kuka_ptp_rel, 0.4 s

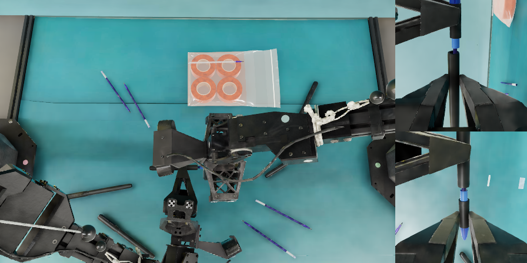R joints 3 14 7 0 60 -1, -20 -22 109, 0 15 -99, 100 5 1, 6. L joints -29 47 -3 73 107 -44, -31 33 103, 99 -10 1, 1 3 -100, 9. Camera -167 7 801, 30 0 -95, 1 -100 0

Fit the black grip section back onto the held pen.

R: PTP_REL {A1 0.00, A2 0.77, A3 -1.27, A4 -0.01, A5 0.48, A6 0.01}
R: GRIP(0.0)
L: GRIP(0.0)
